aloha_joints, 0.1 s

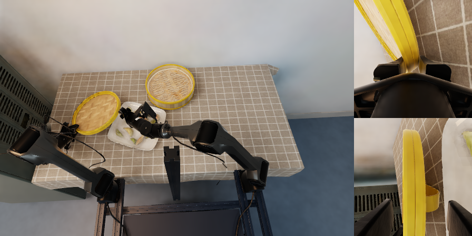R joints 64 135 -97 76 -20 17, 322 245 107, 64 62 -45, -22 -41 -89, 42. L joints 65 119 -43 92 -57 -108, 299 502 38, 81 -21 -55, -49 26 -83, 22. Camera -167 14 936, 48 -2 -88, -6 -100 -1
[1.136, 2.073, -0.756, 1.599, -0.999, -1.877, 0.22, 1.121, 2.363, -1.690, 1.331, -0.350, 0.296, 0.43]

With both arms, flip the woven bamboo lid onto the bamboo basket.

[1.134, 2.087, -0.761, 1.596, -1.030, -1.860, 0.15, 1.113, 2.371, -1.707, 1.329, -0.343, 0.296, 0.43]
